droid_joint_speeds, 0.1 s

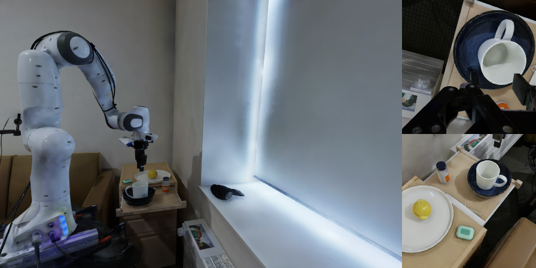R joints -1 -3 12 -147 7 146 23, 442 90 224, 1 6 -100, 33 94 6, 49. Camera -225 -830 568, 79 59 -13, 60 -80 2

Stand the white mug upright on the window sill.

[0.00, 0.23, 0.00, -0.01, -0.06, 0.25, 0.03, 0.46]
